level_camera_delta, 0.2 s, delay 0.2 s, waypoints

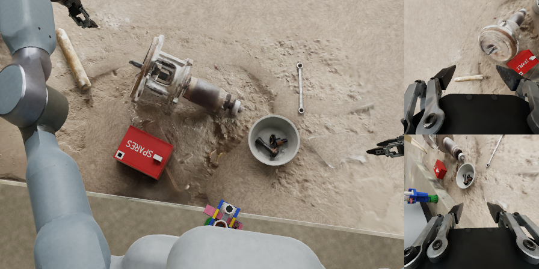R 497 1314 241, -62 79 4, 72 54 44, 60. L -308 1196 604, 28 95 12, 35 2 -94, 89. Camera 1551, 0 98 21, 100 0 0

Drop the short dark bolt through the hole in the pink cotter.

R502500501500501500501 L493501498499498500501
